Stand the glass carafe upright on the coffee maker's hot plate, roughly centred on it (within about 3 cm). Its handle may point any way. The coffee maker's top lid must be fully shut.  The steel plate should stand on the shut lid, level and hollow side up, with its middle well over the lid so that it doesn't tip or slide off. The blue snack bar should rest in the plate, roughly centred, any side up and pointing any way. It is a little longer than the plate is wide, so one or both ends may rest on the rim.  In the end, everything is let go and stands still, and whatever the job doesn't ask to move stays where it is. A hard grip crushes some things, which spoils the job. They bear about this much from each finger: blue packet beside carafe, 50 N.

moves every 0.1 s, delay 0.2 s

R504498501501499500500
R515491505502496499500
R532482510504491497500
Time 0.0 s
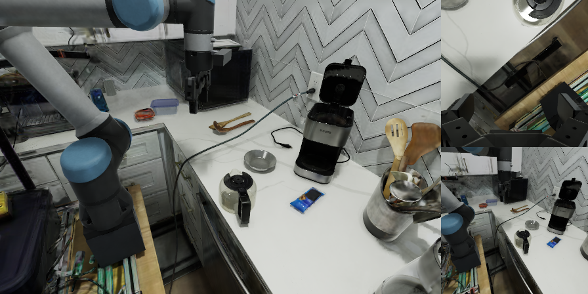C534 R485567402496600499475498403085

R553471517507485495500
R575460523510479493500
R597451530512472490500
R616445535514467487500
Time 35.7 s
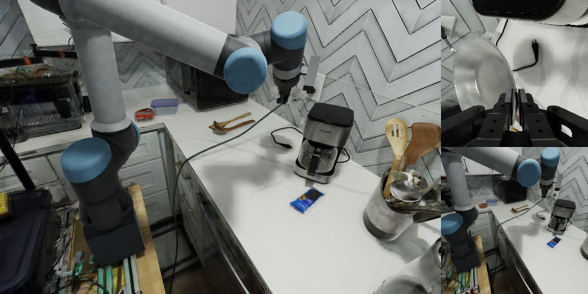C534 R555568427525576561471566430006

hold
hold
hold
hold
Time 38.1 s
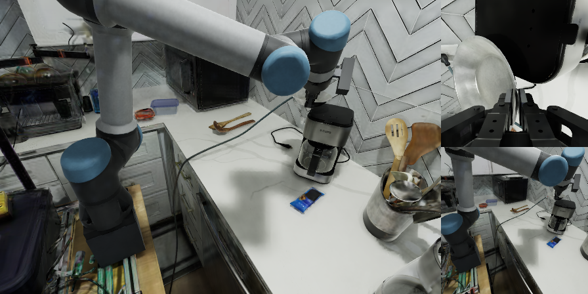C534 R574567418525576561472565430006

R523503487
R522503488
R521503488
R519503489
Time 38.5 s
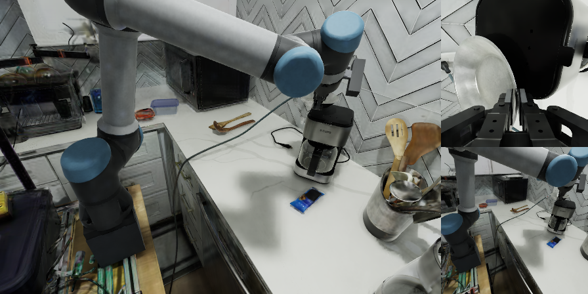C534 R579567415525576561472565430006

R518503490
R516503491
R515503492
R511503493
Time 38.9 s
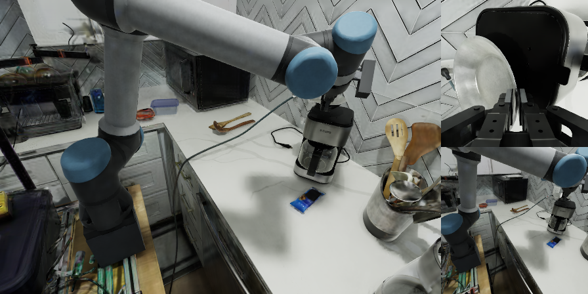C534 R583567413525576561472565430006

R510504494
R509505494
R509506495
R509506495
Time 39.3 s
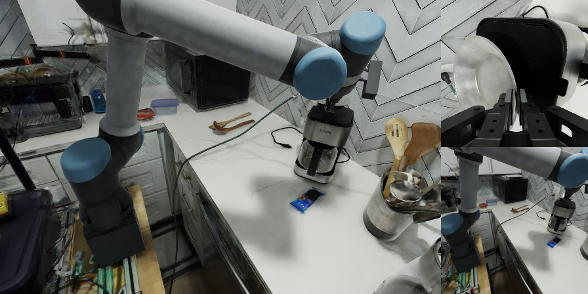C534 R586567412525576561472565430006

R509506495
R508506495
R507506495
R506505496
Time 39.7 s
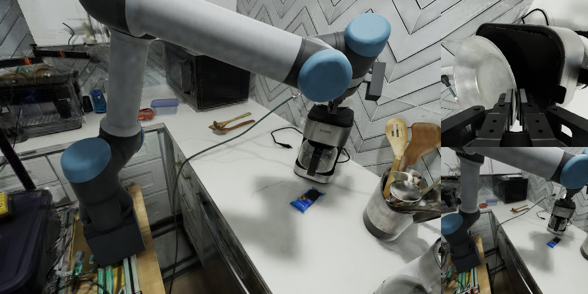C534 R588568411525576561472565430006

R505506496
R504506497
R504506497
R503507498
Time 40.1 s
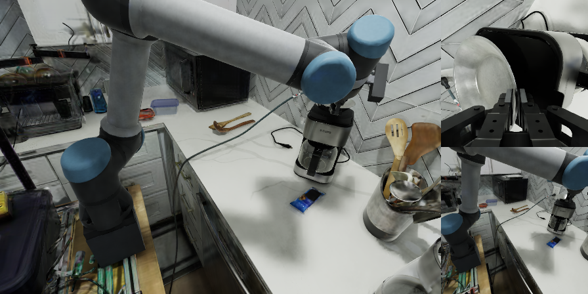C534 R589568410525576561472565430006

R503507498
R503507498
R503507498
R503507498
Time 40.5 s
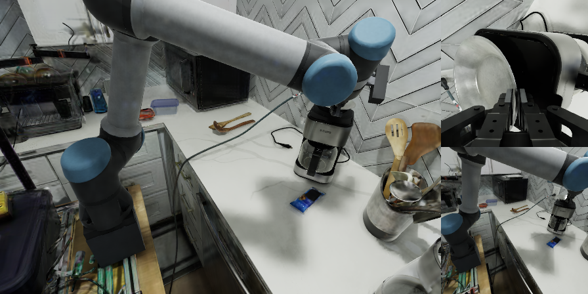C534 R590569410524576561472565430006

R503506498
R502507498
R502507498
R502507498
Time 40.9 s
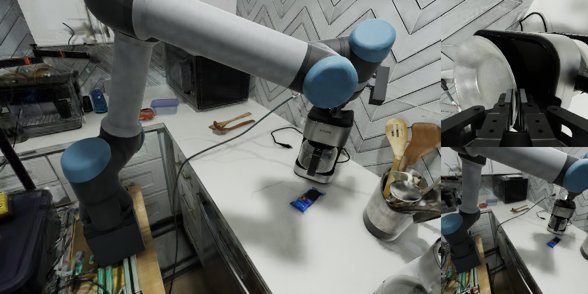C534 R590570410524576561472565430006

R502507498
R501507498
R501506499
R501506499
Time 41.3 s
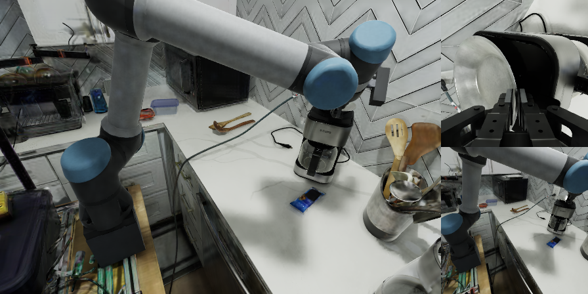C534 R590570409525576561472565430006

R500505499
R500505499
R500505499
R500504499
R500502499
hold
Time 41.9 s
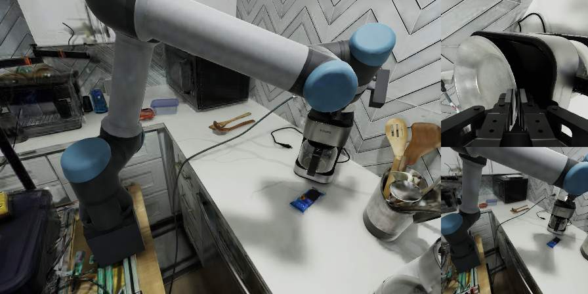C534 R591571409524576561471565430006

hold
hold
R500500500500500500514
R500500500500500500514
R500500500500500500514
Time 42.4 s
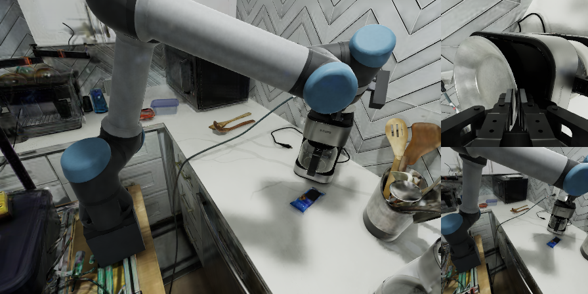C534 R591572409525575561471566430006

R500499499500500500514
R498495496500500500506
R497490492
R495485489
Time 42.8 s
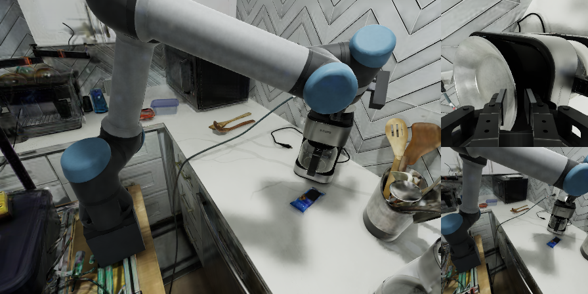C534 R591572409524575561471566430020

R495480487
R494477487
R495477488
R495476487500500499540
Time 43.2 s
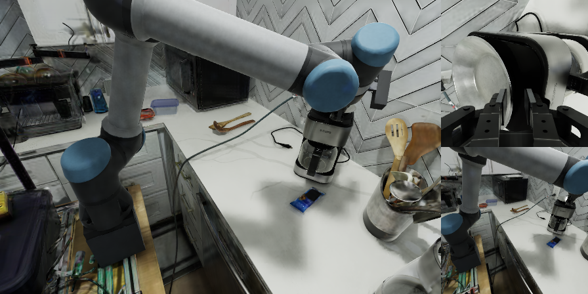C534 R590571406524576561471565430020

R495475487500500498540
R494475486500500498540
R494474486500500498540
R494474486500500498537
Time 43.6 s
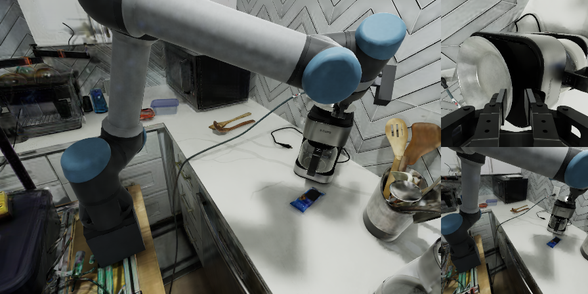C534 R588567403524576561470565430026

R494474487500500499522
R494474487500500499510
R494474486500500499510
R494474486
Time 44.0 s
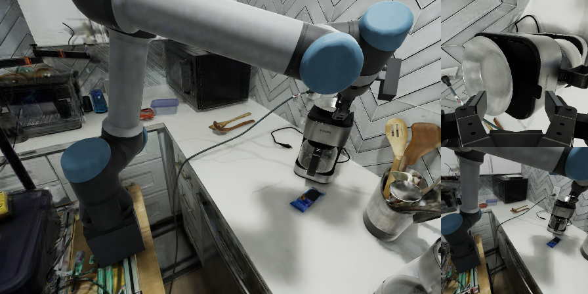C534 R587562400524576561471565430064

R494474486
R494474486
R494475487
R496479490
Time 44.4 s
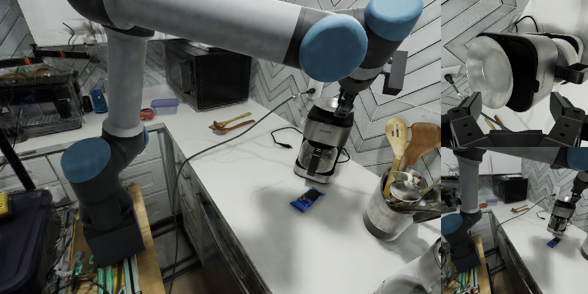C534 R586558396524576561470565430070

R497483494
R499487497
R499490499
R500491500
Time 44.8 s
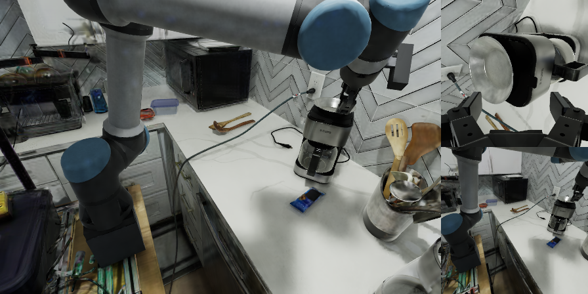C534 R584554393524576561470565430070

R500492500
R500493501
R500495501
R500497500
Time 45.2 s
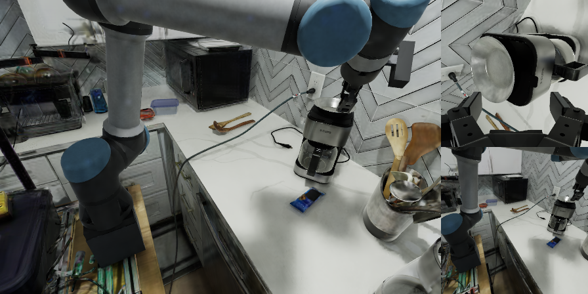C534 R584553393524576561471565430070

hold
hold
hold
hold
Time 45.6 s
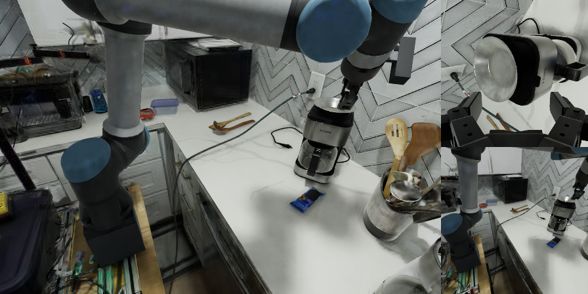C534 R584552393525575561471566430070

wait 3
R501506499499499499500
R503517496497496496500
R505535491494492492500
R506557486490487487500
R506578481485482483500
R504597477481477479500
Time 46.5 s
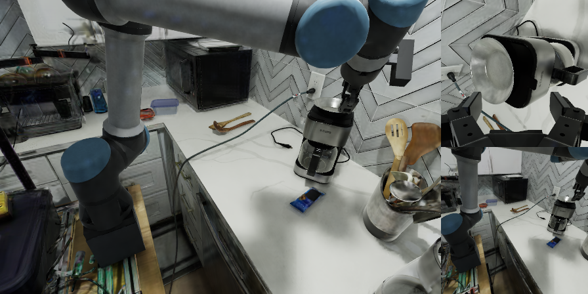C534 R585553393525576560474565429070

R500611475478473476500
R493619473475470475500
R485623474473468474500
R477622475472466475500
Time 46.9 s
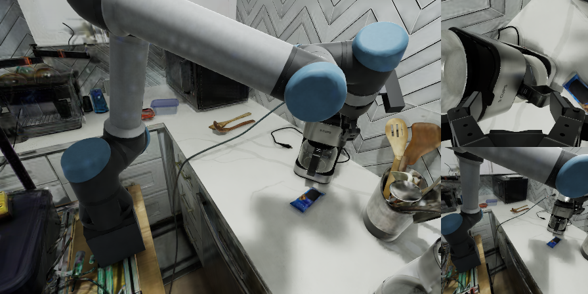C534 R586575387529579553500556417070

R470616477471466476500
R465606480472467478500
R462594483474470480500
R462579487477473483500
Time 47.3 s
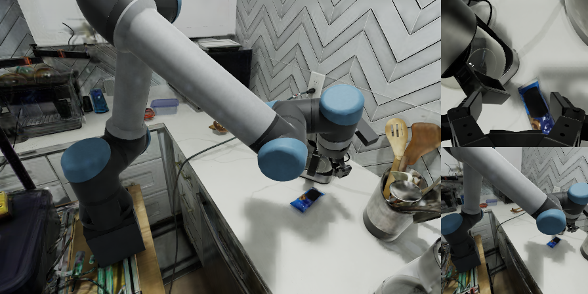C534 R582604381534584543534532412070

R466563490480478487500
R473545493485484491500
R481530496490490495500
R488518498495494497500
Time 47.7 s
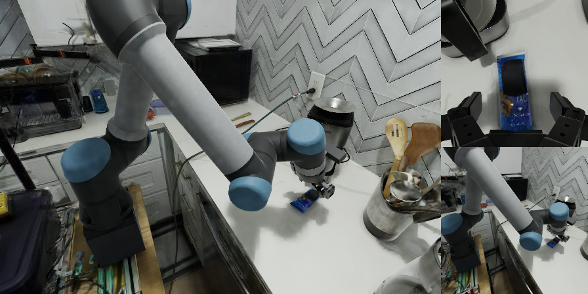C534 R574623377538586535557507418070

R493511499497497499500
R496507500
R497505500
R498504500
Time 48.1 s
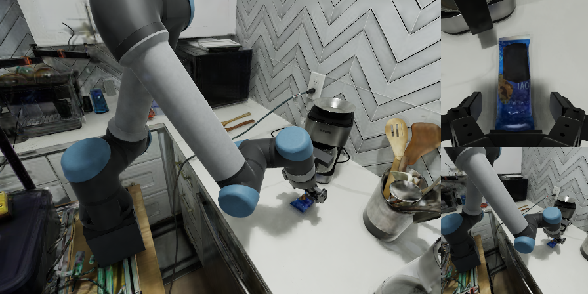C534 R571628376539586532563500422070

R498503501
R499502501
hold
hold
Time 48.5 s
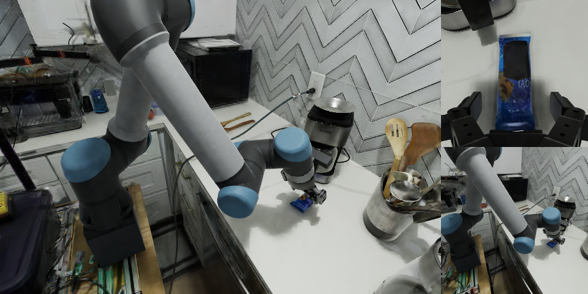C534 R570629376539587531563500422070

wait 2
R505501504
R509503508501501500500
R513504511
R516505513500502500500
R514503510
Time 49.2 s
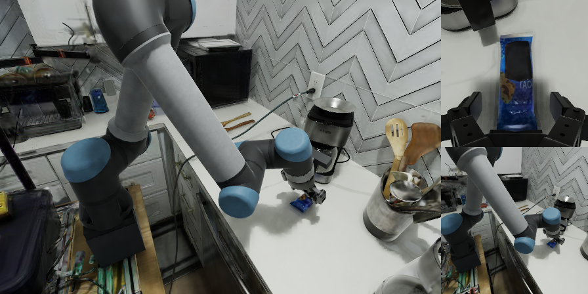C534 R571630377539587531563500422070

R514506510
R514509509
R513510509
R512513508
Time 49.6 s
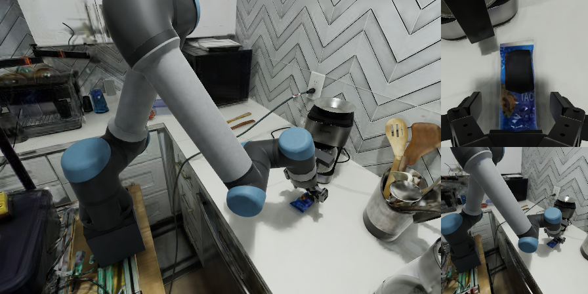C534 R574631380539587531562500421070

R511514507
R510513506
R508512504
R507509503
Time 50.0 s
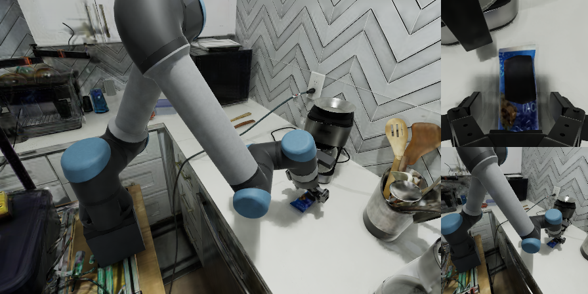C534 R576635382539587531562500421070

R506507502
R505505501500501499460
R504503501500501499460
R503502500500501499460
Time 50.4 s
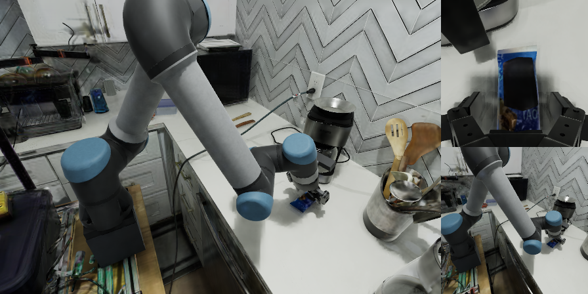C534 R578637383539587531562500421070

R502500500
R502500500500500500460
R501500500500500500460
R501499500500500500460
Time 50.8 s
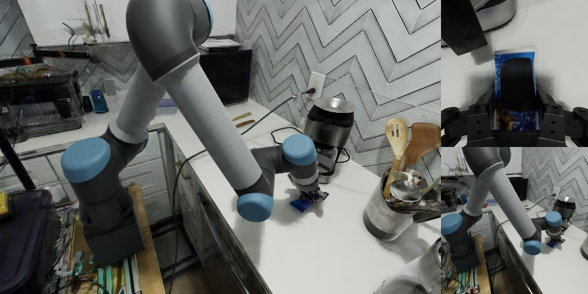C534 R578638383540587531561500421042

R501499500500500500460
R502495499
R502492498
R505492497
R508492495
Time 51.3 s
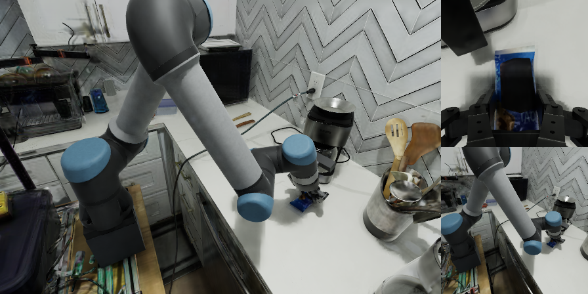C534 R578638383540587531561500421041

R510493494
R511494493
R510496493
R509497493
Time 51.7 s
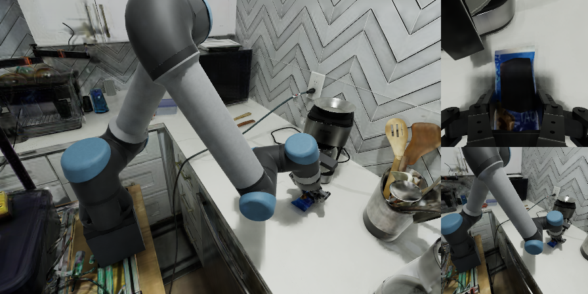C534 R579637383539587531561501421041

R508492494
R506487495
R506482496
R505482496
